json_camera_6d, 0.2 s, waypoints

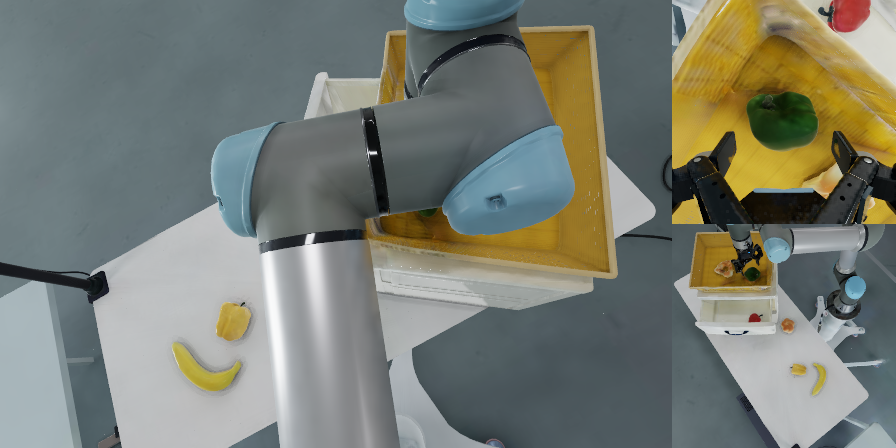R 136 -65 517, 17 32 93, -48 -80 36, 88. Camera 890, -17 -31 -93
{"arm": {"position": [0.136, -0.065, 0.517], "rotation": [-0.861, 0.509, -0.014, -0.479, -0.800, 0.360], "gripper": 0.088}}

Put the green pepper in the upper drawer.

{"arm": {"position": [0.142, -0.054, 0.550], "rotation": [-0.860, 0.510, -0.014, -0.480, -0.800, 0.359], "gripper": 0.088}}
